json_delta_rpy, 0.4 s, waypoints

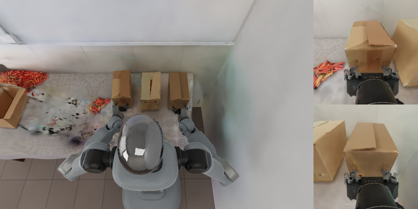R 479 -222 99, 82 5 -57, 6 -100 1, 80. L 495 229 102, 82 2 -57, 2 -100 0, 82. Camera -127 -45 1298, 45 0 -89, 0 -100 0

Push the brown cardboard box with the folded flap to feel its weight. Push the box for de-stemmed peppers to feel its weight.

{"right": {"position": {"x": -12.0, "y": 0.0, "z": 0.0}, "rotation": {"roll": -0.1, "pitch": -0.1, "yaw": 0.1}, "grip": 0.78}, "left": {"position": {"x": -15.0, "y": 0.0, "z": 25.0}, "rotation": {"roll": 0.0, "pitch": 0.0, "yaw": 0.1}}}
